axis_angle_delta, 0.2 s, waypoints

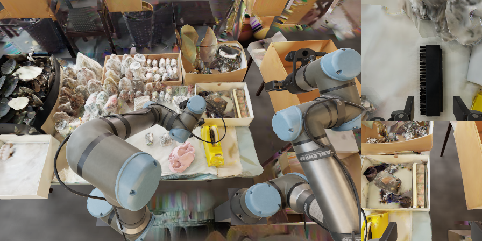R 371 -366 407, 46 -1 -89, 2 -100 2, 88. L 380 -40 52, 16 4 -99, 26 -97 0, 51. Camera -108 22 1032, 48 -2 -88, -1 -100 1

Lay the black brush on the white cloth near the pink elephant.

left position: 0.3 0.1 -1.1; rotation: -0.62 0.72 -0.31 0.1; gripper: 5.0
